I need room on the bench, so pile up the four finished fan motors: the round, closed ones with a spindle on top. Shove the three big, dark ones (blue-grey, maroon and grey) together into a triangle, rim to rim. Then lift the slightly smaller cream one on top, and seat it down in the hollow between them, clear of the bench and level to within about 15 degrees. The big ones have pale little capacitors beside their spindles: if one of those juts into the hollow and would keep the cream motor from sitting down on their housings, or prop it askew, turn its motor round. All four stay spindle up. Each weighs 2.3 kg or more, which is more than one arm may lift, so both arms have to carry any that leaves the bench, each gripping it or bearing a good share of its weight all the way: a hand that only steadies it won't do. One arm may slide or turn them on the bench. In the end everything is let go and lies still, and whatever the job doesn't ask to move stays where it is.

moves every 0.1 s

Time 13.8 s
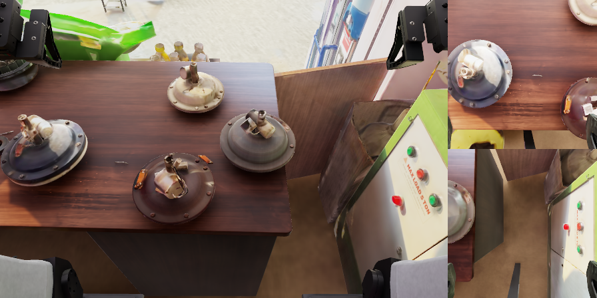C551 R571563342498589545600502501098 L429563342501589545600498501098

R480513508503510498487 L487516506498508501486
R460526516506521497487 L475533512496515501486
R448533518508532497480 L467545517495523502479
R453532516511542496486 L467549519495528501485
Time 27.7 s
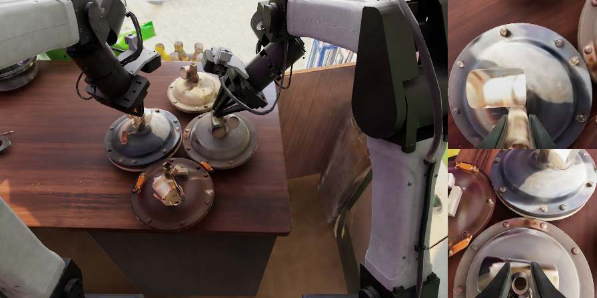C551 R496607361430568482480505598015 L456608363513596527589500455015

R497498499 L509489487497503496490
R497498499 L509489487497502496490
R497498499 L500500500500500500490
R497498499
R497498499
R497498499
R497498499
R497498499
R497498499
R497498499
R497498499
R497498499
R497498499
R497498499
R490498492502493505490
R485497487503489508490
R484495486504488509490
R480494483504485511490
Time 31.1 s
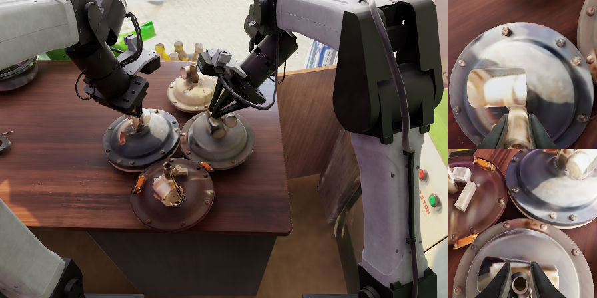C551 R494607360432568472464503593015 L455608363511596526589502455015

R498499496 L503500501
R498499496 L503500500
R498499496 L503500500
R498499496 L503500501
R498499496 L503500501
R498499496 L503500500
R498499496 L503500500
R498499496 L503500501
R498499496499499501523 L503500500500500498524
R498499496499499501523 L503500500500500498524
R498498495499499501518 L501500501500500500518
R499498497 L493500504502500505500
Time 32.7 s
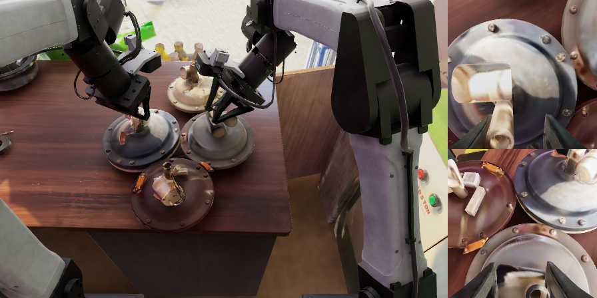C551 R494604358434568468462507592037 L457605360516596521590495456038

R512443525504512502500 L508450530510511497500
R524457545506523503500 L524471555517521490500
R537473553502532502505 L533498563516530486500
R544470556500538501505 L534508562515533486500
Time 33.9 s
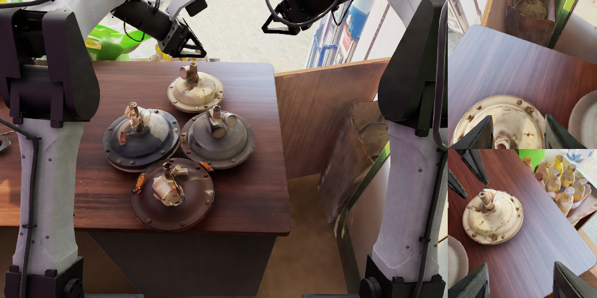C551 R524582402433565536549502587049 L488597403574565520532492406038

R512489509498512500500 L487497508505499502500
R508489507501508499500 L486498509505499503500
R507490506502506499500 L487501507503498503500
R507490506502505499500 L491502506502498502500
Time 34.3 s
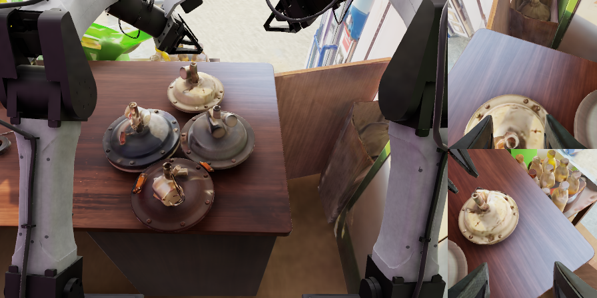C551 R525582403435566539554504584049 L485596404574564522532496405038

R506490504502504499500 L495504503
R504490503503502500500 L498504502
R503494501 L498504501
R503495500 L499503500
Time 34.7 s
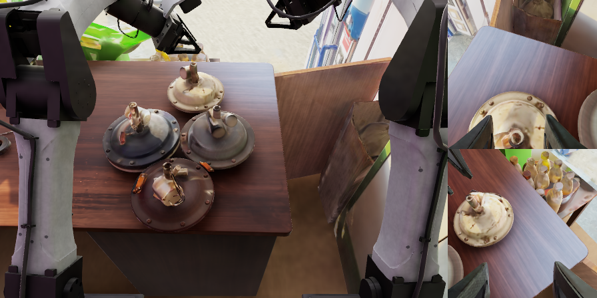C551 R526580405436565541556503583049 L484596405573565523533497406038

R502496499 L500503500
R500496498 L500503500
R499496498 L500503499
R499496498 L500503499
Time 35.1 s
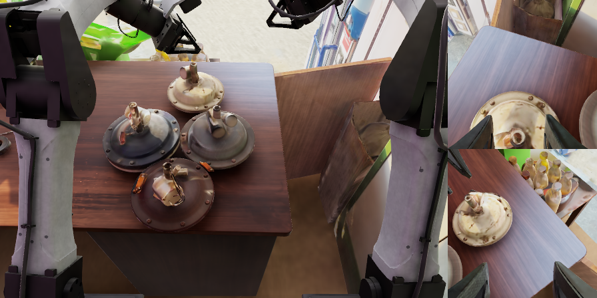C551 R526580405436565542556502583049 L484596405572565524533497406038

R499497498 L500503499
R499499499 L500503499
L500502499
R499502499 L500502499
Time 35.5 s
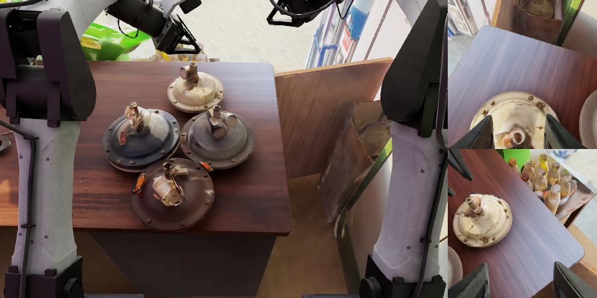C551 R527579404436565542556502583049 L484596405572565524533497406038

R499502499 L500502499
R499503499
R499503499
R499502499
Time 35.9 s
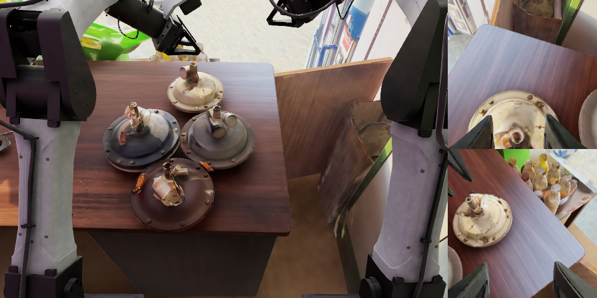C551 R527579404436565542556502583049 L484597405572565523533497406038

hold
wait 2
L499516500
L498532501
L497535498
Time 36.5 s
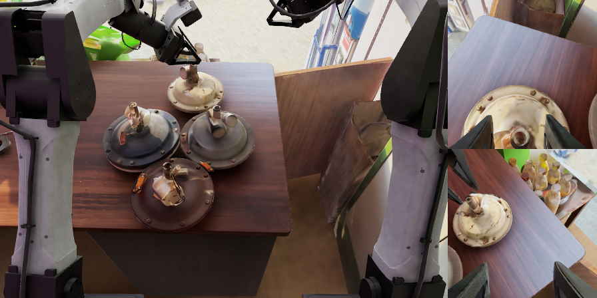C551 R526579404436565542556502583049 L484605405572565523534496406038

L498524497
L500512498
L501505498
L501497500
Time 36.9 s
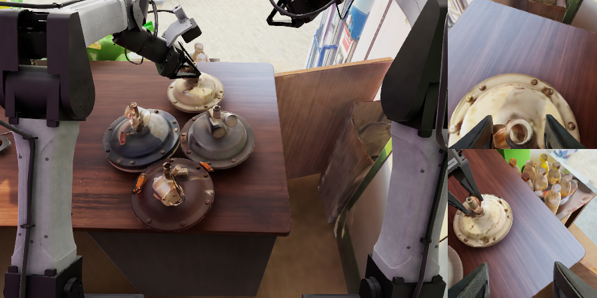C551 R526579404436565542556502583049 L483613405572565523534495406038

L501494499
L501494499
L501494499
L500494499
L500494499
L501494499
L501494499
L500494499
L500494499
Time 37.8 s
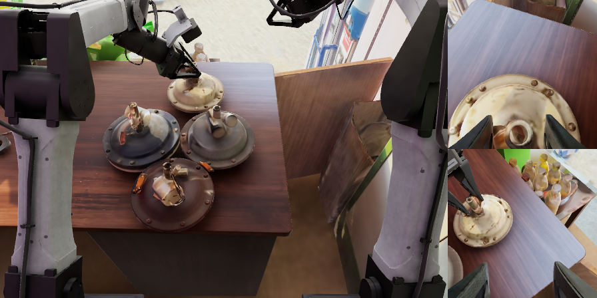C551 R526579404436565542556502583049 L484613405573565523534495406038

L500494500
L500495500
L500495500
L500495500
L500495500
L501496500
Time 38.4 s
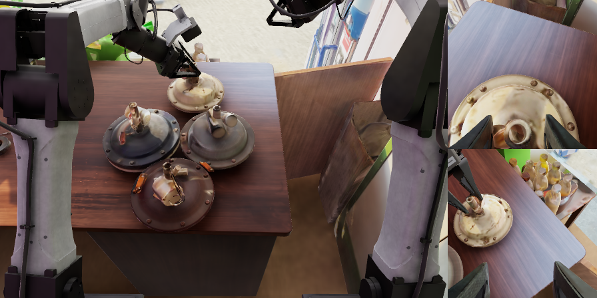C551 R526579404436565542556502583049 L484612405572565523534496406038

L501498500
hold
hold
L501500500500501500462
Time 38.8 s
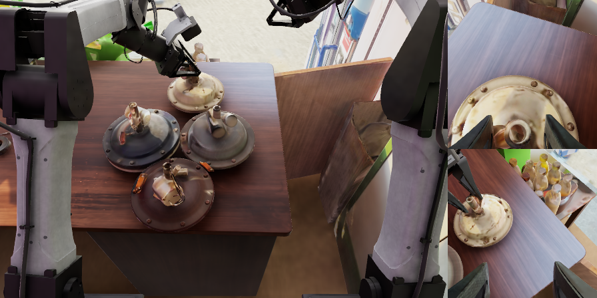C551 R526579404436565542556502583049 L483611405572565523534496406027

L501500500500501500462
L501499501501501500484
L501499501499500499484
L501500500499499499484
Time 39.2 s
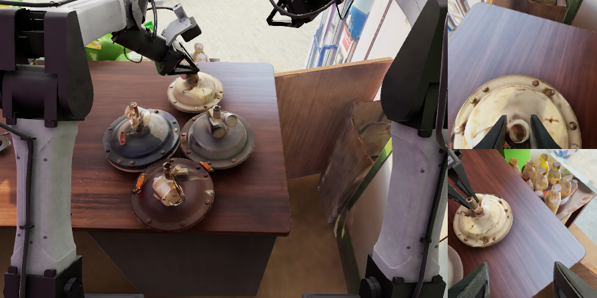C551 R526579404436565542556502583049 L483611405572565523532498405017

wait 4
L500500506500493498490
L498498511502487498490
L497497514503482497490
L494497516503479498490
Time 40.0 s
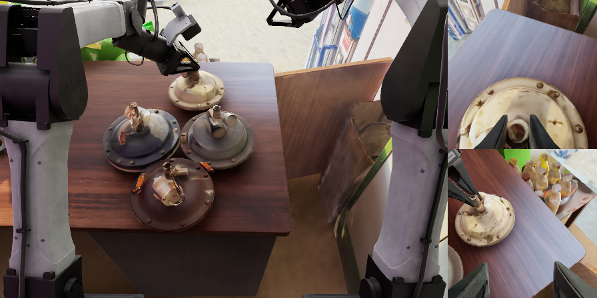C551 R526579404436565542556502583049 L484611407571562534542501409016

L493497514502476499490
L491497512501474499490
L488495511500471499490
L485493510500469499490
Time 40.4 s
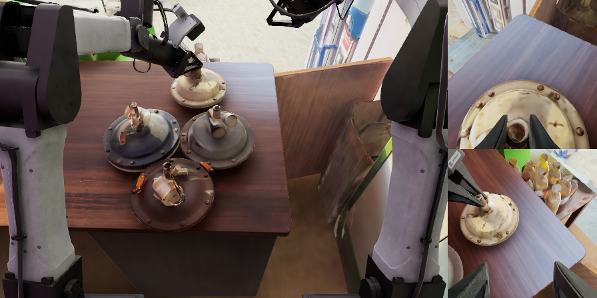C551 R526579404436565542556502583049 L485611410563559550561503421016

L483492509499468498490
L482491508499467497490
L481489507499467496490
L480487506499466496490
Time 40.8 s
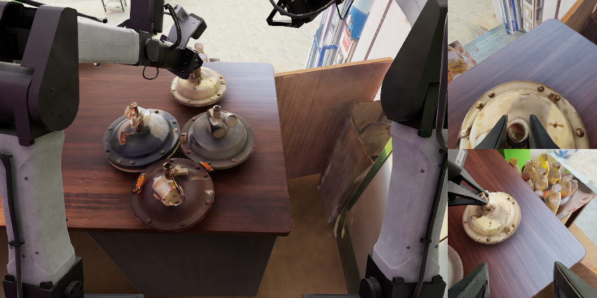C551 R526579404436565542556502583049 L484611412548558566579504439016

L480488504499466495490
L481486503501466494490
L482486502501467494490
L483486501501467494490
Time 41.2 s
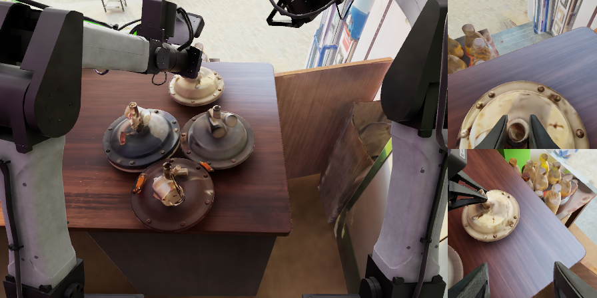C551 R526579404436565542556502583049 L482611412530558576592502462016

L484485500502467494490
L484485498502466493490
L483484498502466493490
L483482497503466493490
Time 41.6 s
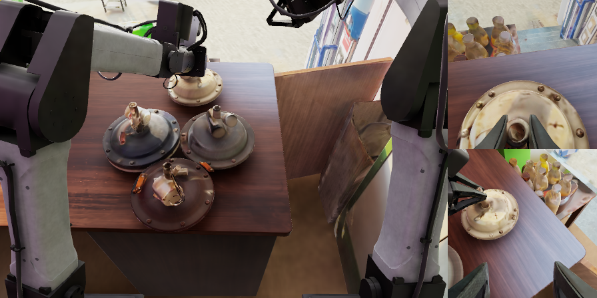C551 R526579404436565542556502583049 L480611412510558581599500487016

L485481497503466493490
L487481498504467493490
L492480501505472494490
L497478505506477495490
